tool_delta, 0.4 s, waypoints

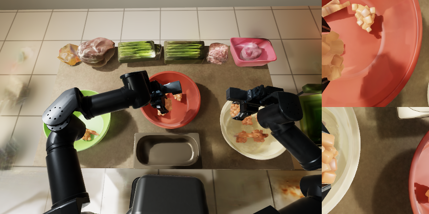R 338 789 288, -21 98 3, 13 0 99, 67. L 4 819 334, 36 93 2, 9 -1 -100, 65. Camera 947, -2 93 37, 100 2 0

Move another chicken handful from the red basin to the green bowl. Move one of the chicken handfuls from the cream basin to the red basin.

R654525517498501511493 L384500400507500484493
